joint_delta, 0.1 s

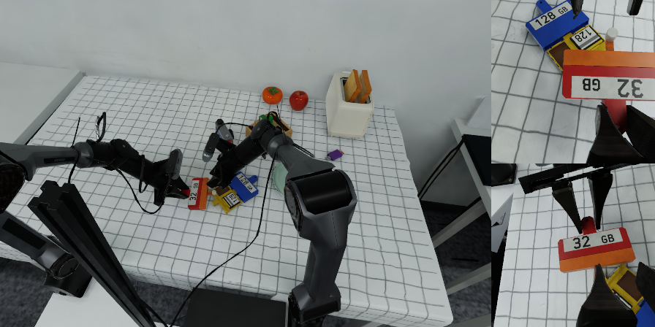R joints 25 103 -71 47 60 -83, 278 -13 126, -12 62 -77, 99 0 -15, 36. L joints -21 90 -43 -58 40 105, 247 73 78, 9 -61 -79, -99 -13 -2, 20. Camera -158 -172 766, 61 9 -78, 16 -99 1

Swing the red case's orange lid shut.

R491488510515513497501 L456468488610456473480
